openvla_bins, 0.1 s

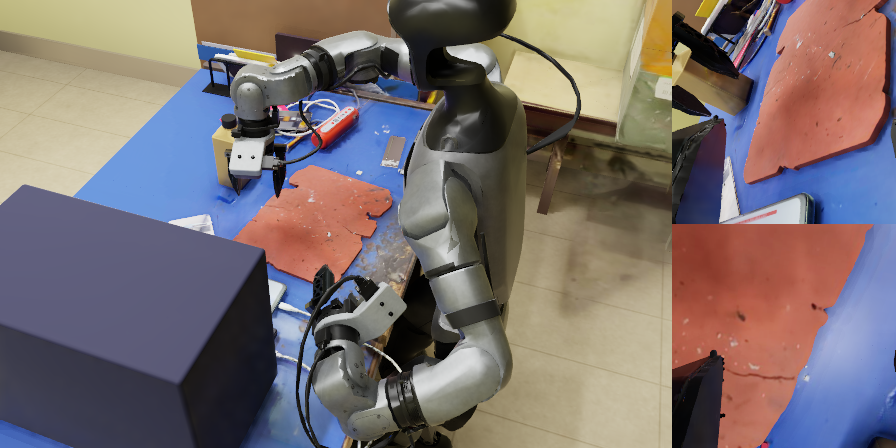R -127 -55 1109, -1 84 54, -100 -5 6, 58. L 3 84 935, -1 -57 82, 58 66 47, 56. Camera 783, 0 -73 -68

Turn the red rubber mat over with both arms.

134 120 136 131 109 114 210 128 128 128 128 128 128 176
